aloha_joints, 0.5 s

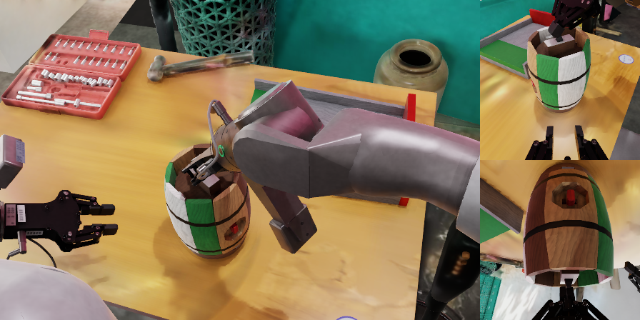R joints 73 50 -92 -115 -98 -41 16, 413 -25 187, 40 53 -75, -80 60 -1, 0. L joints -69 73 122 -116 -52 -13 -2, 334 106 129, 41 -78 -47, -88 -47 0, 28. Camera 12 -202 725, 60 17 -78, 19 -98 -8
[-1.208, 1.272, 2.124, -2.027, -0.905, -0.222, -0.037, 0.39, 1.267, 0.877, -1.612, -2.009, -1.703, -0.713, 0.271, 0.00]

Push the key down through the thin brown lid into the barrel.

[-1.208, 1.272, 2.124, -2.027, -0.905, -0.222, -0.037, 0.38, 1.251, 0.870, -1.629, -1.995, -1.722, -0.700, 0.264, 0.00]
